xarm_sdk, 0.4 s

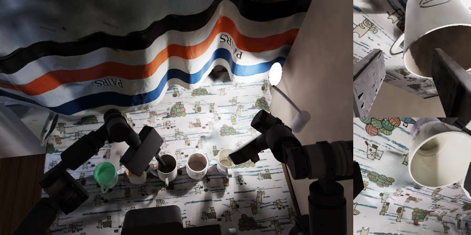R 394 -307 141, 26 22 -94, -49 87 7, 86. L 368 4 132, -27 -38 -88, 80 -60 2, 40. Camera -46 -44 1233, 49 -3 -87, -11 -99 -2
right.set_servo_cartesian([394.5, -306.8, 141.4, 176.0, 19.2, -151.7])
right.set_gripper_position(850)
left.set_servo_cartesian([368.4, 3.8, 132.2, 178.7, 27.9, 52.5])
left.set_gripper_position(394)

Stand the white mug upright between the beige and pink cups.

right.set_servo_cartesian([394.4, -306.8, 141.3, 176.0, 19.1, -151.7])
right.set_gripper_position(849)
left.set_servo_cartesian([374.1, 11.7, 150.2, 178.9, 27.8, 52.5])
left.set_gripper_position(392)
